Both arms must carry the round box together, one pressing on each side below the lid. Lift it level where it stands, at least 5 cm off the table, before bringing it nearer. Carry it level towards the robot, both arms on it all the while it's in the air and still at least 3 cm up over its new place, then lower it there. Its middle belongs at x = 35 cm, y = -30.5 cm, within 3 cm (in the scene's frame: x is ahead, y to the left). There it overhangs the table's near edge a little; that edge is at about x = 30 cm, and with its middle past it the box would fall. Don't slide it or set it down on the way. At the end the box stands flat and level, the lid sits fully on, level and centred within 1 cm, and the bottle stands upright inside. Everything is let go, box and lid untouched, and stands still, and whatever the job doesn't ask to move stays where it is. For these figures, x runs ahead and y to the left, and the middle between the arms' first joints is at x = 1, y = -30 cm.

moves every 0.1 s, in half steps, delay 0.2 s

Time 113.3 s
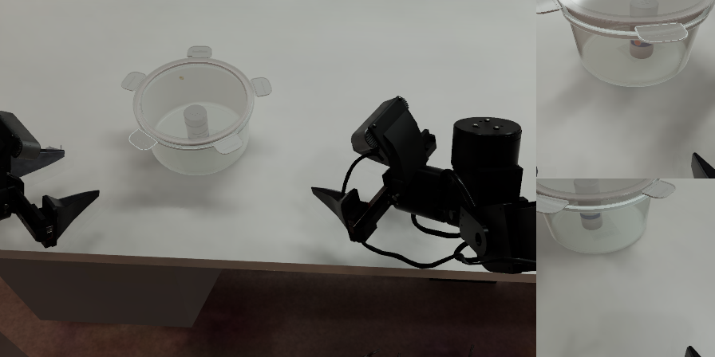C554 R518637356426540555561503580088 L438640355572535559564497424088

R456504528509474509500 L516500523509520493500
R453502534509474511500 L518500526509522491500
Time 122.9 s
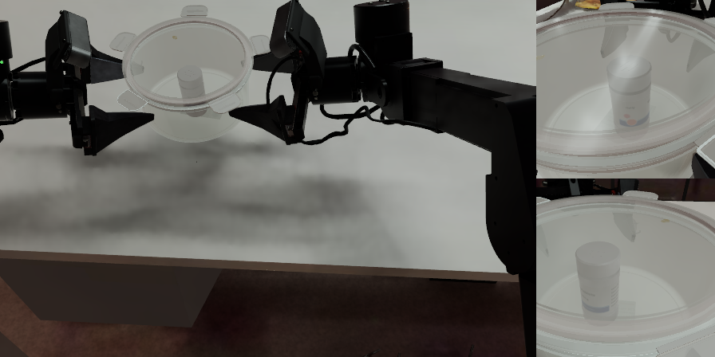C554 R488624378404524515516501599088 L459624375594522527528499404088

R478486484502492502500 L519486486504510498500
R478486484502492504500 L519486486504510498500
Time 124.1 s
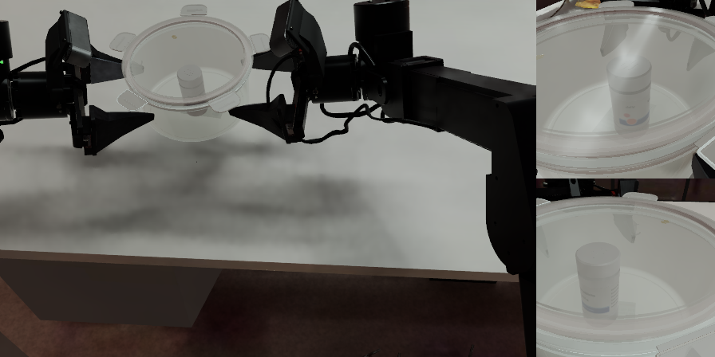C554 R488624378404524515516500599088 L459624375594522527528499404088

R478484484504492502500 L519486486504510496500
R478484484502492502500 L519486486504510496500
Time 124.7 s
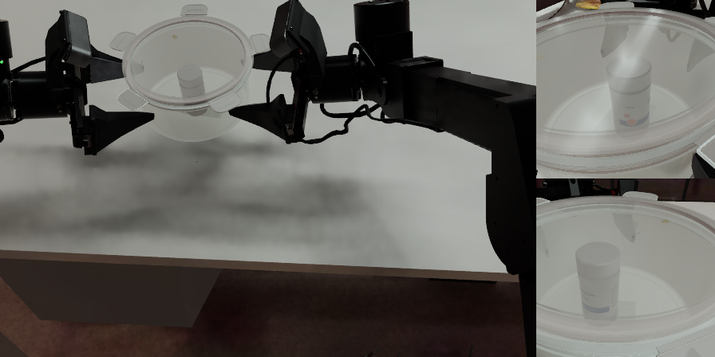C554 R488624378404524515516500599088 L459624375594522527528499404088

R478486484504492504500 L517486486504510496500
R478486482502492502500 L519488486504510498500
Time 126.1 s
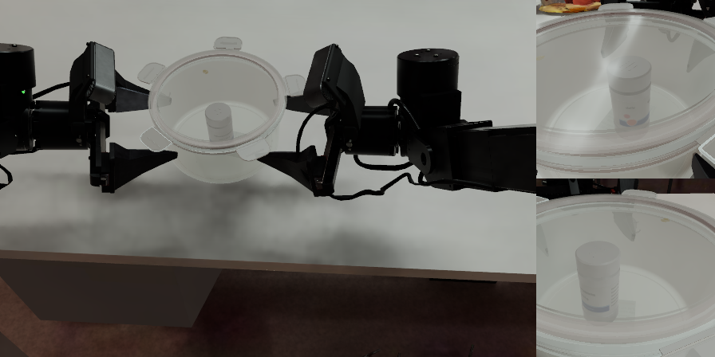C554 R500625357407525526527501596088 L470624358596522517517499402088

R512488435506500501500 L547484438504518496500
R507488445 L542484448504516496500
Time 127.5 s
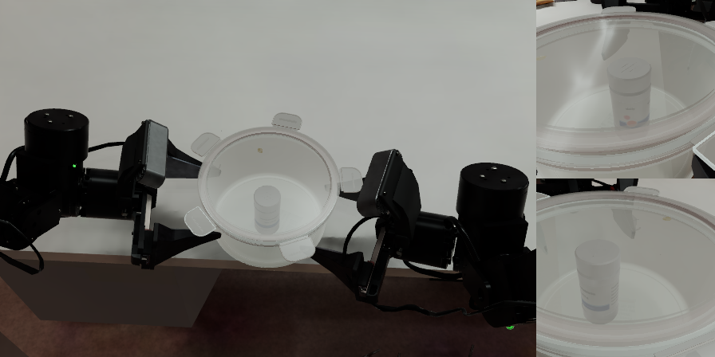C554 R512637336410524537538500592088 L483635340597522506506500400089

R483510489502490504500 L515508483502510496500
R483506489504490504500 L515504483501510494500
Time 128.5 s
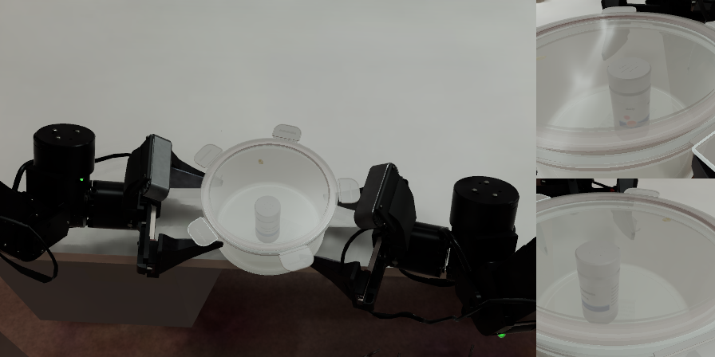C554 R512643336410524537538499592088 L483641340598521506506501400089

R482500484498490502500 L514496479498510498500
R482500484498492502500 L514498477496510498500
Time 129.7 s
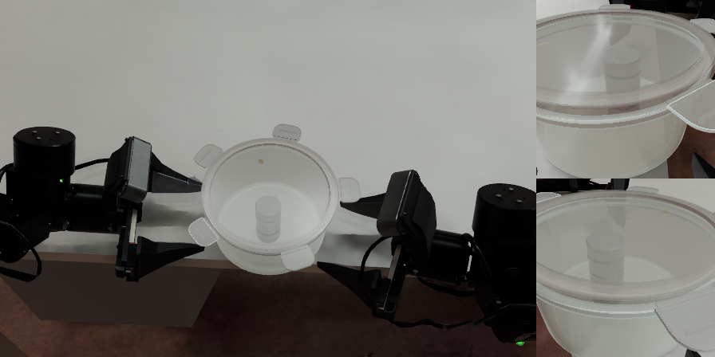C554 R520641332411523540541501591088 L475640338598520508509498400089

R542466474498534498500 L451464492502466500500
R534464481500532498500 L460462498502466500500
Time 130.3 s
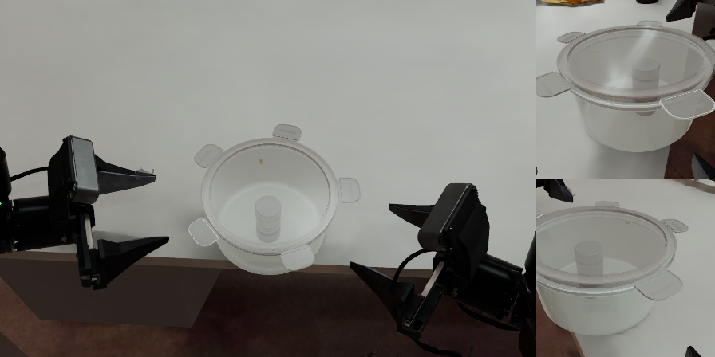C554 R528633327422522558560500580088 L466632336593520530531499405089

R502504502
R502504500
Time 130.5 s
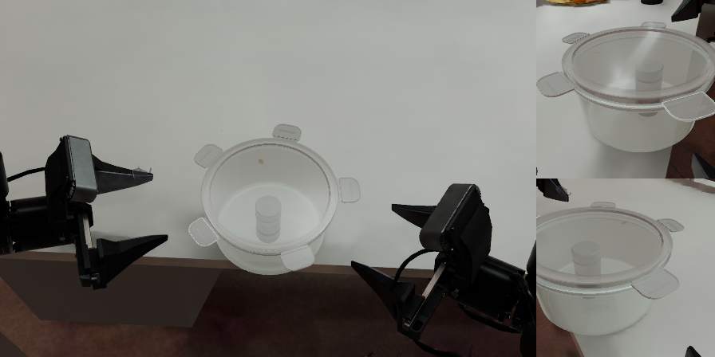C554 R528633328422522559560500580088 L466632337593520531531499405089

R502504500
R502504500
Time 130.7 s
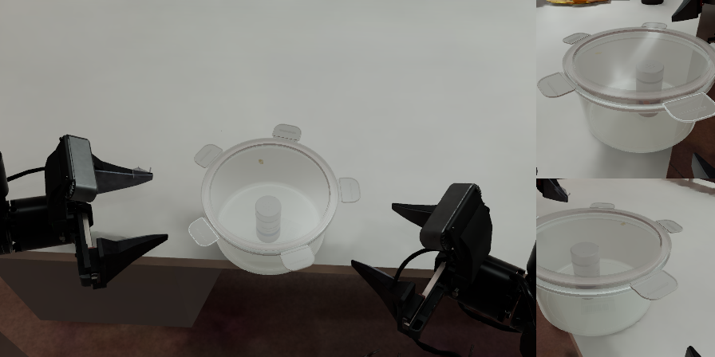C554 R528633328422522559561500580088 L466632337593520531532499405089

R502504500
R502504500
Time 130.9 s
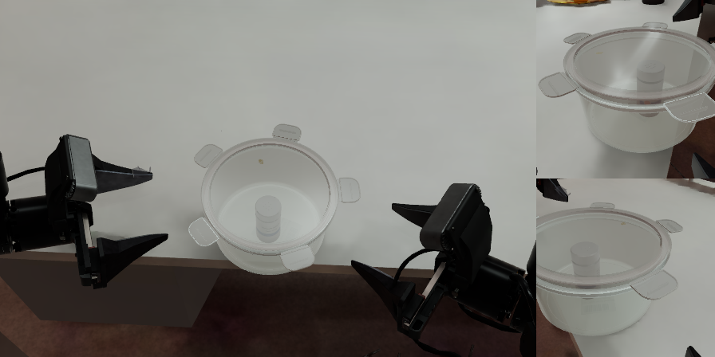C554 R528633328422522559561500580088 L466632337593520531532499405089

R502504500
R502504500
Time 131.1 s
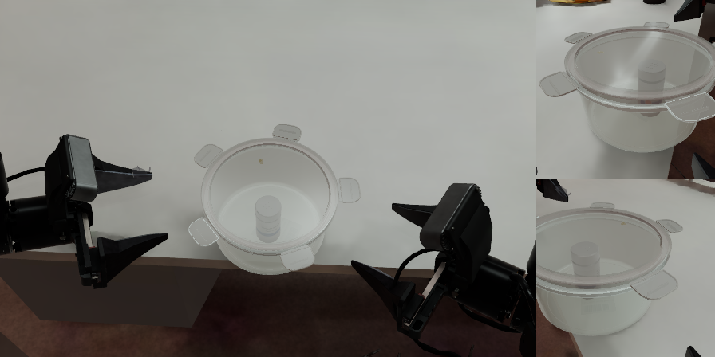C554 R528633328422522559561500580088 L465632337593520532532499405089

hold
hold
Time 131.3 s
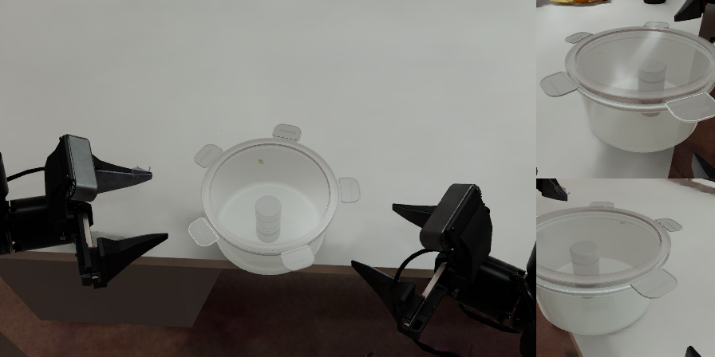C554 R529633328423523559561500579088 L465632337593520532532499405089

hold
hold
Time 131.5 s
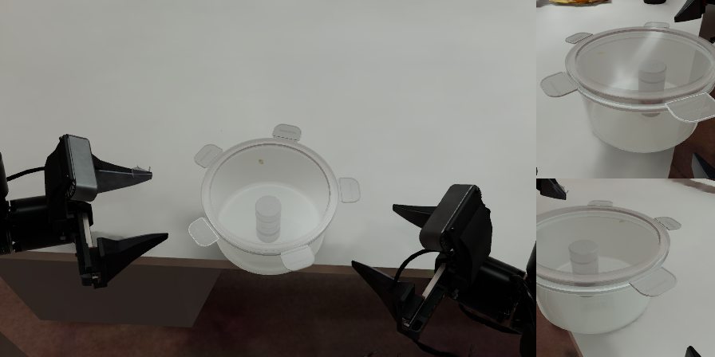C554 R529634328423523560561500579088 L465632337593520532533499405089

hold
hold
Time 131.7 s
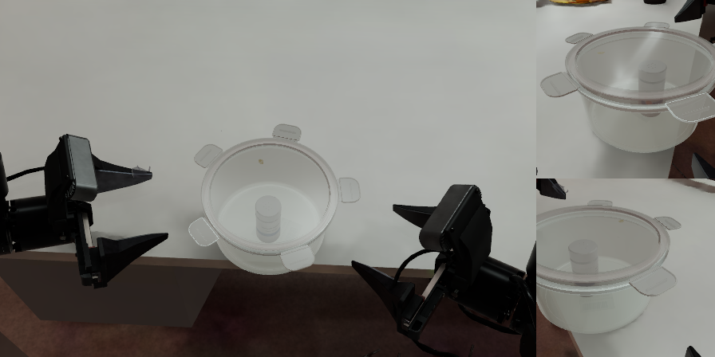C554 R529634328423523560561500579088 L465632337593520532533499405089

hold
hold
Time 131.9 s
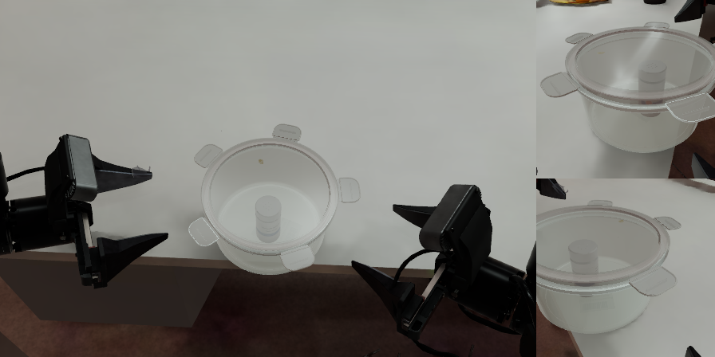C554 R529634328423523560561500579088 L465632337593520532533499405089

hold
hold
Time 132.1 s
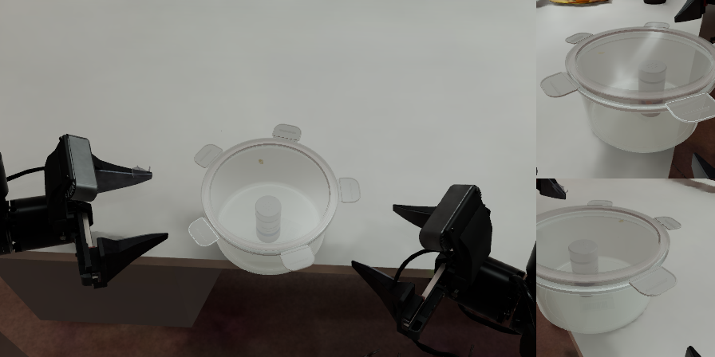C554 R529634328423523560561500579088 L465632337593520532533499405089

hold
hold
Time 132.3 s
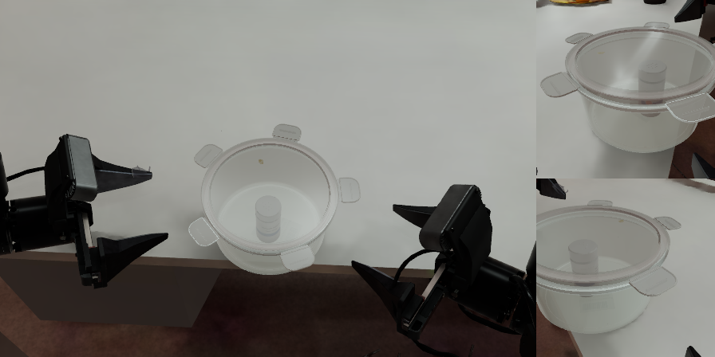C554 R529634328423523560561500579088 L465632337593520532533499405089

hold
hold
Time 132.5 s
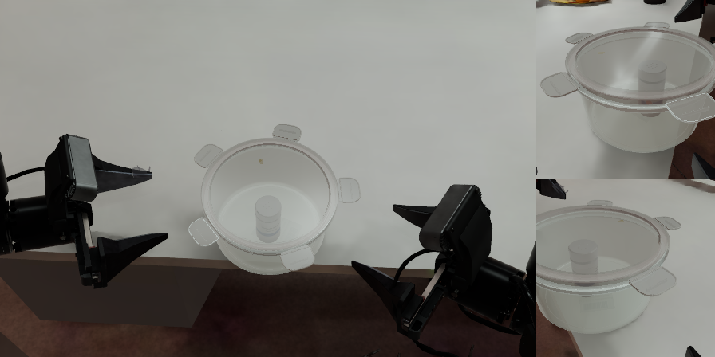C554 R529634328423523560561500579088 L465632337593520532533499405089

done
